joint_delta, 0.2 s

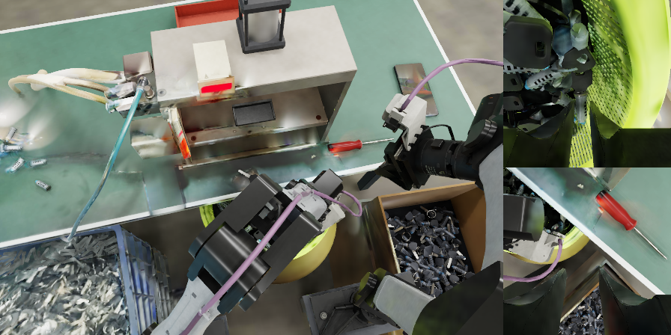R joints -41 77 55 -60 -44 -77, 238 -272 135, 54 45 -71, 64 -77 0, 32. L joints -57 129 67 -30 8 15, 158 -78 -97, -13 -4 -99, -94 -32 14, 15. Camera 58 26 729, 36 -8 -93, -22 -98 0

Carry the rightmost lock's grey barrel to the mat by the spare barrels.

R500500500500500500501 L502495493502500506499
